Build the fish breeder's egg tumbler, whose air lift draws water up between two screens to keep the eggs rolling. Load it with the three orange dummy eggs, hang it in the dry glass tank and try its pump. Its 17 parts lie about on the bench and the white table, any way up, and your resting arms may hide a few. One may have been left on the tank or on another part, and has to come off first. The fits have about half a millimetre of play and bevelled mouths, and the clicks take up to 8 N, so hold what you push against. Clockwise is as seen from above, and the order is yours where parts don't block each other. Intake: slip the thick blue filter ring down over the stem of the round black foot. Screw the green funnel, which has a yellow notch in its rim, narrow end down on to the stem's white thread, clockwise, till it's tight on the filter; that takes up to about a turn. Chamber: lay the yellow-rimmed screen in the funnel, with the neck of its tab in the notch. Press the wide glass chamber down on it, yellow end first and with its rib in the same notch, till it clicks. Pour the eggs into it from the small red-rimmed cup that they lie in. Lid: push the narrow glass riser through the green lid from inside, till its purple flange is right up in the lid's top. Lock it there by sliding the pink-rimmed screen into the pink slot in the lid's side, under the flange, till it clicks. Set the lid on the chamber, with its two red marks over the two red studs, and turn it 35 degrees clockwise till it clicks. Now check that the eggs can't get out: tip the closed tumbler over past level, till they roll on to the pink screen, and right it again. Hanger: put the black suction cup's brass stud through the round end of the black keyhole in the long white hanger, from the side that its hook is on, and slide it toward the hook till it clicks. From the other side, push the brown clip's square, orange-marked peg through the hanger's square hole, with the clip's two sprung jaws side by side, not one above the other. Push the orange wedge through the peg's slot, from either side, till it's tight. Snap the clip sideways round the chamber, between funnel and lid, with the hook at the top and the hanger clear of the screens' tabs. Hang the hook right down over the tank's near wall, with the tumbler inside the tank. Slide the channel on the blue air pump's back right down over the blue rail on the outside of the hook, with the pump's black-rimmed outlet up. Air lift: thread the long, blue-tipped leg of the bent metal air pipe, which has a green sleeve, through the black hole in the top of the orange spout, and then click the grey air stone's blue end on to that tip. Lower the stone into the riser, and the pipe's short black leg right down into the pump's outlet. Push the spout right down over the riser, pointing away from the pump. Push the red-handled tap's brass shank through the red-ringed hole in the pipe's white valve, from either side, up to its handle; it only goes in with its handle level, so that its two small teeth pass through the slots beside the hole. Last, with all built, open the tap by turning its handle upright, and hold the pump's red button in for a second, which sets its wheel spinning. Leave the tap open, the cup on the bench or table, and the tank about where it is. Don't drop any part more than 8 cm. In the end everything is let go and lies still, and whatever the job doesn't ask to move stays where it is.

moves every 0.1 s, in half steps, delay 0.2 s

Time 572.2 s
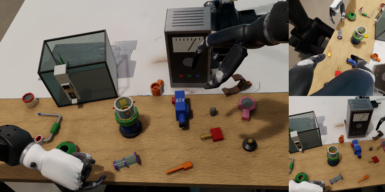C550 R515613352435572475470506595054e575579287 L444666332558569544563497422043e351614323

L473496501476466497507
L473496501474466498506
L471496501474468498507
L472496503474468498506
L473496505474468498507
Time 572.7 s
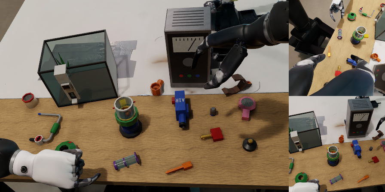C550 R515613352435572475470506595054e575579287 L439666331548577542581480445051e345615317

L473496505474468498506
L472496508475468500507
L472498508475470500506
L473498509473470501507
L474498511473470501506
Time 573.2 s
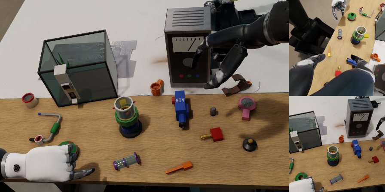C550 R515613352435572475470506595054e575579287 L434665331539585535591469473058e341614312

L475496513473470501507
L474498516473472501506
L475500518473472501507
L474500518471472501506e488496486
L475500518471474501507
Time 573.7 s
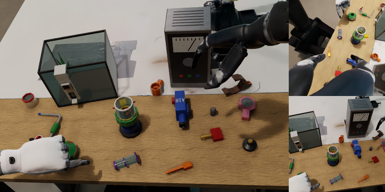C550 R515613352435572475470506595054e575579287 L429666333532593521594467504066e338613310

L476500519471474501506
L475502522471474501506
L475500526471476501505
L473500530471476501500
L475498534472476503500
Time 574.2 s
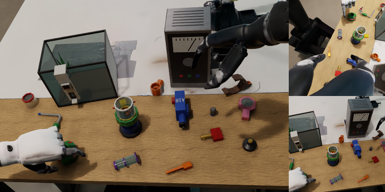C550 R515613352435572475470506595054e575579287 L424667335529596500590473533072e337612309

L477500533471478501500
L477500534473478501500
L478502539473480501500
L481500537475482500500
L485498531484486499500
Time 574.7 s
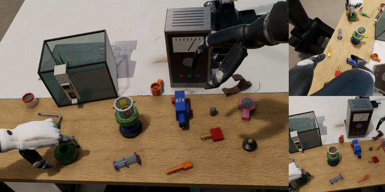C550 R515613352435572475470506595054e575579287 L420668341530593478583486554073e338610310

L491498525488490499500
L492500520487492500500
L493498522488492499500
L493498522490492498500
L495498516493494499500
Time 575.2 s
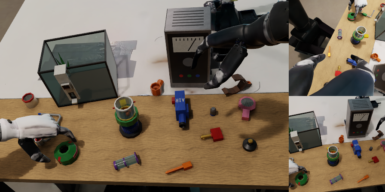C550 R515613352435572475470506595054e575579287 L417669346532589469578494563073e339609312

L495498516493494499500
L495496516490494498500
L496496514495496498500
L498494510
L500494504
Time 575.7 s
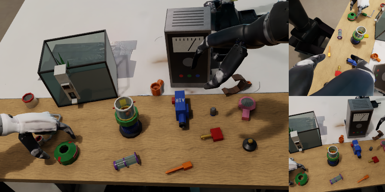C550 R515613352435572475470506595054e575579287 L416669349534587464575499566073e340609313

L500494504
L500494504
L500494504
L499496503
hold
hold
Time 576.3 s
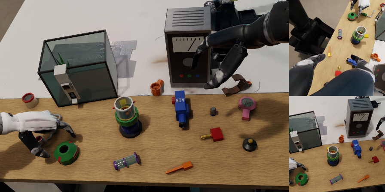C550 R515613352435572475470506595054e575579287 L416669349534587464575498566073e340609313

hold
L500504500
L502508499
L502518495
L505524493
L503522494
L503522492499498503500
L501522493
L503520492
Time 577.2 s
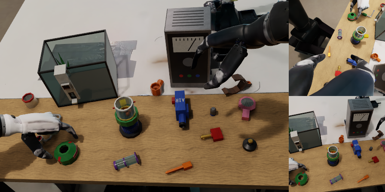C550 R515613352435572475470506595054e575579287 L417672349534587464574498567073e341611313

L503520492
L503518492
L502518495
L500514496
L498510496
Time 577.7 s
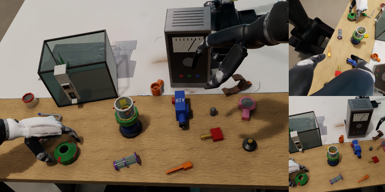C550 R515613352435572475470506595054e575579287 L418675348534587464575498567073e341613313

L498506496500500500460
L499506498500500500460
L497506499499500503460
L497506499499500503460
L499504498500500500460
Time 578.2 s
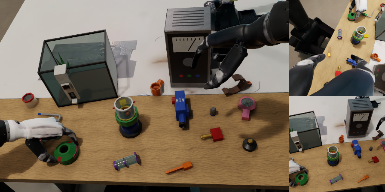C550 R515613352435572475470506595054e575579287 L418675348534587464574498567061e341613313

L500504500
L499504498
L499504498
L499504498
L499504498
L499504498
L499504498
L499504498
L497504499
L499504498
L499504498
L499504498
L497504499
R494504489501496497500 L499504498
R486510478503492496500 L499504498
R471522463504484495500 L499504498
R464534453504480495500 L499504498
R471532461503484496500 L499504498
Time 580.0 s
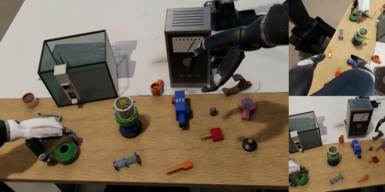C550 R512614349438573473465504594054e575579287 L418675348534587464575498567061e342613313

R470538464504486498495 L497504499
R461544464506484499495 L499504498
R462546461504482500500 L499504498
R459552465507486501495 L499504498
R455558470511488503500 L499504498
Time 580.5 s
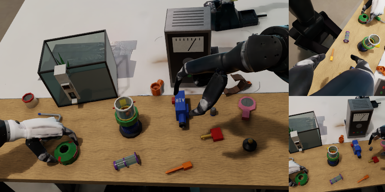C550 R504621341443576470454501589053e576583286 L418675348534587464575498566061e342613313

R455560467507488505500 L499504498
R457564473508494507500 L499504498
R455568479509498509500 L499504498
R454570477506500508500 L499504498
R454572481506504508493 L499504498
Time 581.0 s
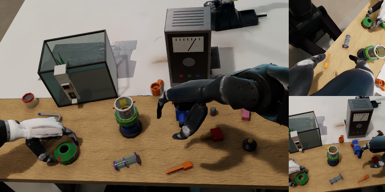C550 R493635336442578476447487584049e574593287 L418675348534587464575498566061e342613313

R455572488507508510493 L497504499
R459566487505508509500 L499504498
R460568492502512508500 L499504498
R460568501505518509500 L499504498
R461564498504516507500 L499504498
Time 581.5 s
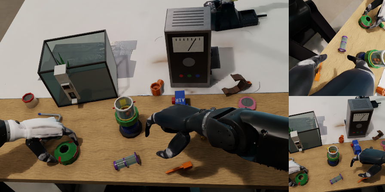C550 R485648335437577486454477586042e571607288 L418675348534587464575498566061e342613313

R465558498498512505500 L499504498
R472546503498512505500 L499504498
R479536507500512504500e471572475 L499504498
R481530503499510503500e461604448 L499504498
R483530498496510505500e458598445 L499504498
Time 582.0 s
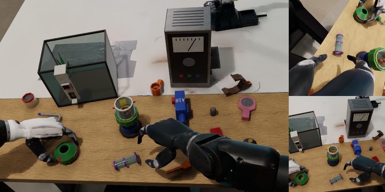C550 R478660338433575499466470589042e564623286 L418675348534587464575498566061e342613313

R483532489493508508500e470562464 L499504498
R488526495496506505500 L499504498
R492516502498506501500 L499504498
R493514504498506501500 L499504498
R490516503499506503500 L497504499
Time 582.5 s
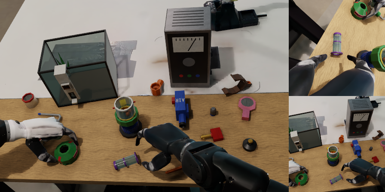C550 R476665339433574503471471591042e557638279 L418675348534587464575498566061e342613313

R494516501 L499504498
R497508499 L499504498
Re490514489 L499504498
Re491512491 L499504498
R495502496 L497504499
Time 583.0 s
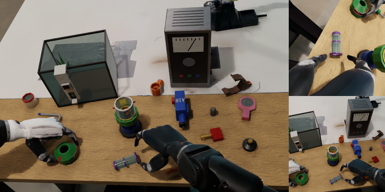C550 R475667340433574505474470592042e554642277 L418675348534587464575498566061e342613313

R495504496 L499504498
L499504498
L499504498
L499504498
L497504499
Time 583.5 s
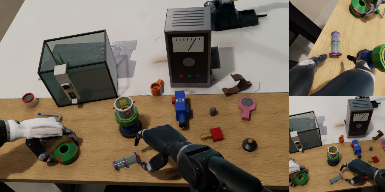C550 R475667339432573504474471592042e553643277 L418675348534587464575498566061e342613313

L497504499
L499504498
L499504498
L499504498
R498504501 L499504498
R496506502 L497504499
R491514500 L499504498
R488520499e470534477 L499504498
R487518498e465538473 L499504498
R486516494496502505500 L499504498
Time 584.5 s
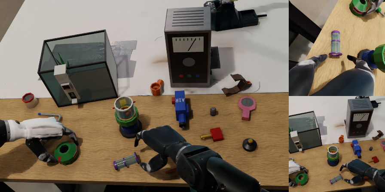C550 R474669340433574505474470592042e552644276 L418675348534587464575498566061e342613313

R486516496 L499504498
R491512500 L499504498
R491512500e471528479 L499504498
R491510500e466530475 L499504498
R488512495 L499504498
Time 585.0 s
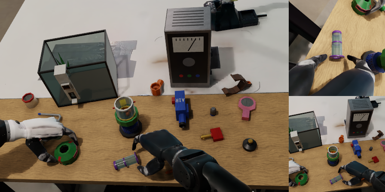C550 R472673340433574505473470592042e547650272 L418675348534587464575498566061e342613313

R491508496 L497504499
L499504498
R500502500500500500461e493506495 L499504498
R500502500500500500461e495506494 L497504499
R499502498500500500478 L497504499
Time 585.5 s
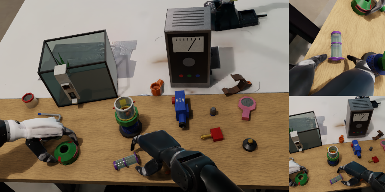C550 R471674340432573504474471592027e543653270 L418675348534587464575498566061e342613313

R499500498500500500478 L499504498
R500500500500500500478 L499504498
L499504498
L499504498
L499504498
L499504498
L497504499
L497504499
L499504498
L499504498
L497504499
L499504498
L499504498
L499504498
L497504499
L499496498
L499486498
L497466499499500498490
L496448500495500496490
L491440505491498487490
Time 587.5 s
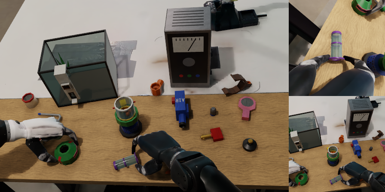C550 R471674340432573504475471592027e542654269 L418675347534587463574499567061e341613313

L488438511489498479490
L483450511482496475490
L481458512479496473490
L487462509478496471490
L490466507476494472490
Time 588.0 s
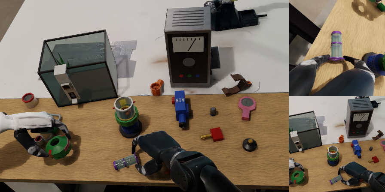C550 R471674340432573504475471592027e542654269 L416664347547575453573497568061e338609311

L495466503474494473490
L499464503476496472490e502530487
L505464502475496470490e506556477
L507466501473494467490
L510468497472494467490
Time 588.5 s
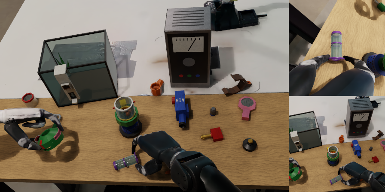C550 R471674340432573504475471592027e542654269 L414655348565547440569496572061e339613309

L511466499473496469490
L513464500474496468490e515544485
L516462501474496468490e518548482
L517466498473494469490
L517466498473494471490
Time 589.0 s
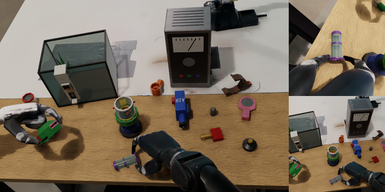C550 R471674340432573504475471592027e542654269 L417649348575513435565497576061e342624306

L517466498473496471490
L519464497473498471490e523548479
L520466496474498473490e525554475
L522462495474496468490
L524462494473496471490
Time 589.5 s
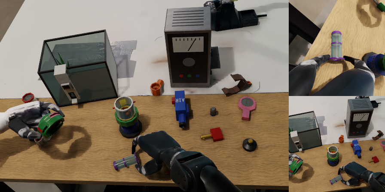C550 R471674340432573504475471592027e542654269 L421642348578480440561503579061e346633302

L527462495474498473490
L527462495474498473490e522534482
L528462497473496471490e526538480
L529462496473496469490
L530464493473498471490
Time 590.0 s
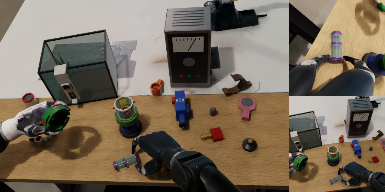C550 R471674340432573504475471592027e542654269 L428635347571449451561509579061e351642298

L530462493474498473490
L532462492473498474490
L535462493472498472490
L537462492473498471490
L537462492473498471490
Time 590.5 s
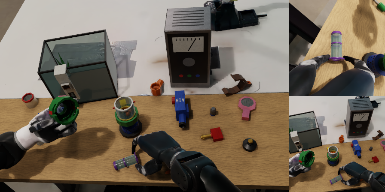C550 R471674340432573504475471592027e542654269 L435629346560427468561515578061e357649294

L538462491473498471490
L542462489473500471490
L542460489473500469490
L545462490473500471490
L543464491477500474490
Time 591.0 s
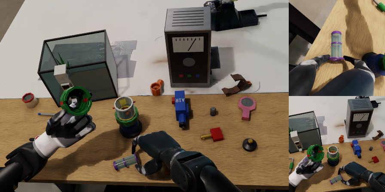C550 R471674340432573504475471592027e542654269 L446622345540409492563521575061e369658290

L530470493484500479490
L524474494487500484490
L519478497488500486490
L516478496491500487490e541514488
L512482498492498489490e536512488
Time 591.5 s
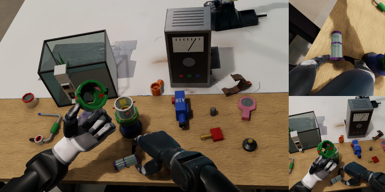C550 R471674340432573504475471592027e542654269 L455617343527404507566524571061e380663286

L511484499493498490490
L506486499495500491490
L504484500495500491490
L506484499495498491490
L508484498495498491490
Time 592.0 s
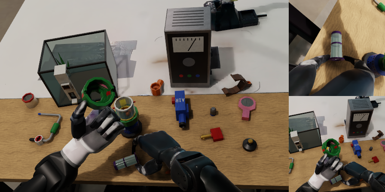C550 R471674340432573504475471592027e542654269 L459615343521403513568524570061e387666284

L502488499497500495490
L496490502
L494492501
L494492501
L494492501
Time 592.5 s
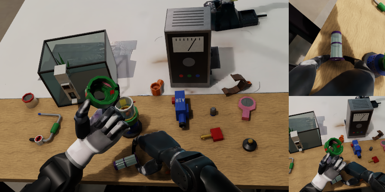C550 R471674340432573504475471592027e542654269 L461614342519403515568524569061e390666283

L494492501
L496494502
L496496502
L496498502
hold
hold
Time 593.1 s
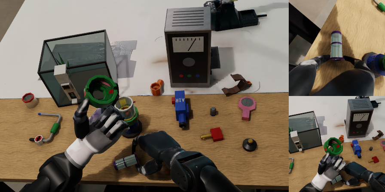C550 R471674340432573504475471592027e542653270 L460614342518403516569524569061e390666283

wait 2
R500490500
R500482500
R506464503504500498490
R509446509506500499490e488506499
R529432521516498496490e495504498
R538428525525498496490
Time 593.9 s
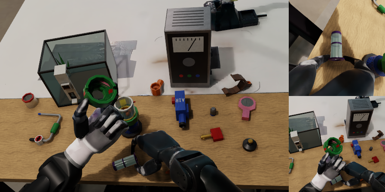C550 R472670340434575504474471592027e543653270 L460614342518403516568524569061e390666283

R551434528531498490490
R563436534535498486490
R561432538537496485490e534478505
R554432535536496483490e530478505
R544430531535496486490
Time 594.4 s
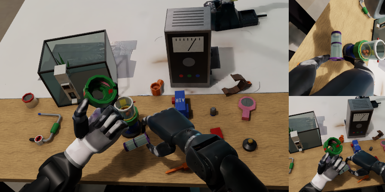C550 R483654346439576521467451581027e548650270 L460614342518403516568524569061e390666283

R539430527535494486490
R536428526538494487490
R532428522537492485490
R525430518535492486490
R522428516535492486490
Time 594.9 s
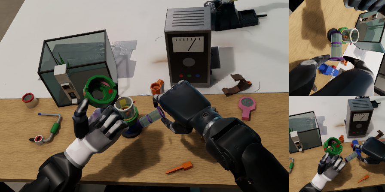C550 R491640350445574539458436564027e555644271 L460614342518403516568524569061e390666283

R517432511535490486490
R514432509535490486490
R508434507535490486490
R504434503534490487490
R497436499534488487490e533454515
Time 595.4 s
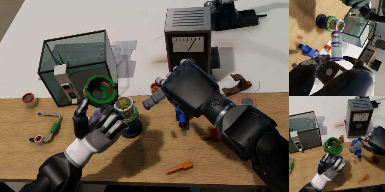C550 R495624353450565557444425536027e562637273 L460614342518403516568524569061e390666283

R495436496535488484490e535448515
R495442494534488482490
R488440490535486484490
R481446485534486482490e523452517
R477446483534486482490e525446518
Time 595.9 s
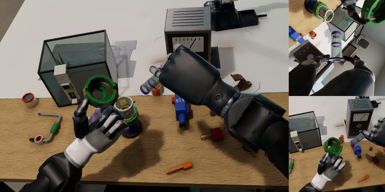C550 R493611351450553568433427508027e567629276 L460614342518403516568524569061e390666283

R476450481534484482490
R475452482534484482490
R466462479531484481490e512454523
R462464475531484481490e511448526
R459466474533484481490
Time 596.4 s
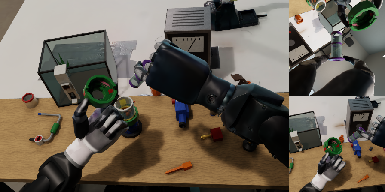C550 R487602346448542574423439480027e570620280 L460614342518403516568524569061e390666283

R456468476531482481490
R468480483517488489490
R468488487513490491490e499468523
R467494488513492491490e499468523
R468492487516492492490
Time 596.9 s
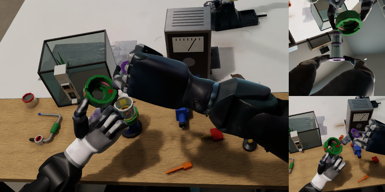C550 R479598342445535576419455462027e570614285 L460614342518403516568524569061e390666283

R477488492512494496490
R482498496505496497490
R483502498505496497490e496484514
R483506498e498484513
R486502499504496498490
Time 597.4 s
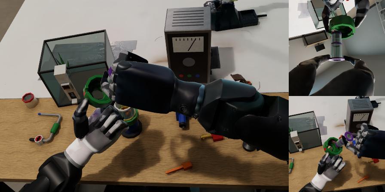C550 R474599340444532576419462456027e569611289 L460614342518403516568524569061e390666283

R488498499
R491500500
R491506500
R494504501
R496498500
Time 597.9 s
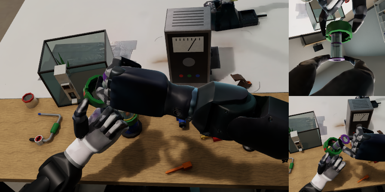C550 R472601340443532576419464454027e568610290 L460614342518403516568524569061e390666283

R497496499
R497496499
R497496499
R497496499
hold
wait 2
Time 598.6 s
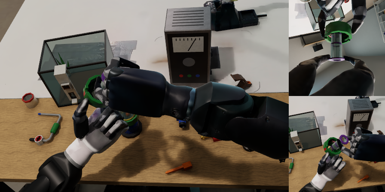C550 R471601340442531576419464454027e568610291 L460614342518403516568524569061e390666283

R498502501503500501490
R496506502
R495512503
R493514504501502502490
R491514505
R492514502
R495512503
